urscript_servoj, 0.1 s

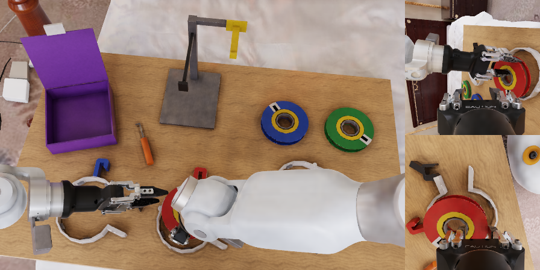R joints 54 76 -99 113 -63 35 -12, 358 56 152, 9 25 -96, -95 31 -1, 43. L joints -38 -2 87 -123 24 -32 4, 380 97 285, 31 -85 -43, -11 41 -90, 53. Camera 151 -32 1072, 44 7 -90, 17 -99 0
servoj([0.9457, 1.3187, -1.7320, 1.9643, -1.0939, 0.6113, -0.2178]) # right
rq_move(147) # right
servoj([-0.6607, -0.0436, 1.5214, -2.1463, 0.4274, -0.5576, 0.0711]) # left
rq_move(121) # left

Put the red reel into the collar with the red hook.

servoj([0.9662, 1.3601, -1.7623, 1.9767, -1.0657, 0.5725, -0.2343]) # right
rq_move(255) # right
rq_move(118) # left
